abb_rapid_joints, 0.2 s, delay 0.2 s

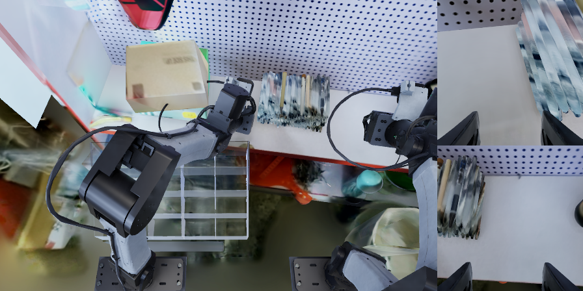R joints -24 67 50 -31 -16 -10, 315 -319 183, 70 -1 -72, -10 -99 -9, 53. L joints -33 107 56 11 -5 -12, 417 -17 75, 69 -33 -64, -35 -93 10, 47. Camera -30 34 798, 42 1 -91, 0 -100 -2
T_ROB_R: MoveAbsJ [-24.2,66.8,49.8,-31.4,-16.0,-9.7], vmax, fine, tool0;
T_ROB_R: g_MoveTo 52.9;
T_ROB_L: MoveAbsJ [-32.5,107.4,56.4,11.0,-5.3,-12.0], vmax, fine, tool0;
T_ROB_L: g_MoveTo 47.1;

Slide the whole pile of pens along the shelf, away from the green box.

T_ROB_R: MoveAbsJ [-18.4,61.6,42.4,-23.8,-11.7,-2.9], vmax, fine, tool0;
T_ROB_R: g_MoveTo 46.8;
T_ROB_L: MoveAbsJ [-30.1,114.2,59.5,20.9,-0.5,-11.4], vmax, fine, tool0;
T_ROB_L: g_MoveTo 46.5;
